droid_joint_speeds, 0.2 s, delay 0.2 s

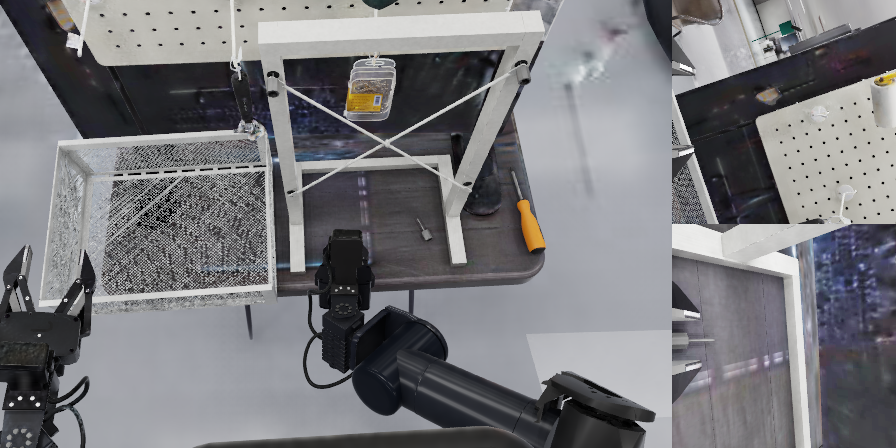R joints -25 -10 72 -61 -57 -9 -51, 487 -28 25, 83 -6 -55, -7 -100 0, 31. L joints 35 66 -16 -121 23 -16 47, 390 327 280, 100 2 -1, 1 -94 -34, 54. Camera 137 0 925, 41 -1 -91, -3 -100 0

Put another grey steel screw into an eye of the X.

[0.00, 0.04, -0.01, 0.13, 0.00, -0.05, 0.07, 0.71, 0.00, 0.00, 0.00, 0.00, 0.00, 0.00, 0.00, 0.48]
